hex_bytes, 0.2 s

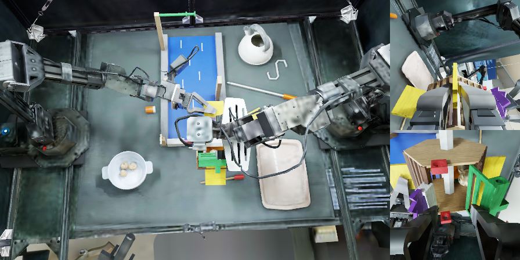R 48 679 195, -38 92 12, 1 13 -99, 41. L 39 750 303, 96 8 -25, 1 -96 -28, 6. Camera 970, -1 95 32, 100 1 0

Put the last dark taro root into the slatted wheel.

7B38BB7217D576F81C5E88098068038008097FBFFF
